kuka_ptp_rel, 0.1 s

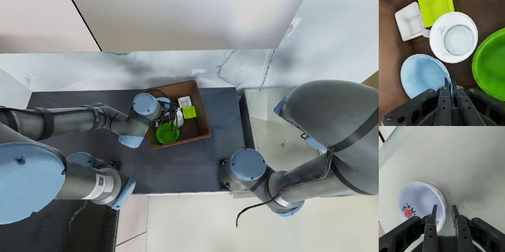R joints -133 -95 -142 -28 70 -194, 119 -721 28, -18 -30 -94, 48 81 -35, 29. L joints -118 -87 -148 -17 98 64, 285 45 54, 32 -2 -95, -95 3 -33, 6. Camera -143 -106 890, 40 1 -91, -2 -100 -2

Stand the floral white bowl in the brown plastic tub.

R: PTP_REL {A1 0.08, A2 -0.07, A3 -0.03, A4 0.02, A5 -0.01, A6 0.04}
R: GRIP(0.1)
L: PTP_REL {A1 0.04, A2 -0.75, A3 -0.19, A4 0.93, A5 -0.01, A6 0.04}
L: GRIP(0.3)
